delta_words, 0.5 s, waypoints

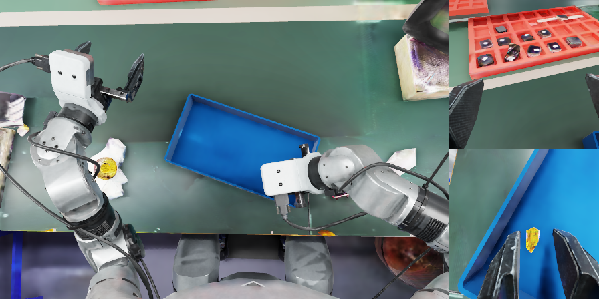R 50 669 42, -58 81 -6, -15 -3 99, 25. L -199 530 226, 28 30 91, 96 -2 -29, 82. Camera 700, -6 99 15, 100 6 0

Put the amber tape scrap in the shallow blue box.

R right 9 up 41 near 5 tipaway 1 open 1 L right 0
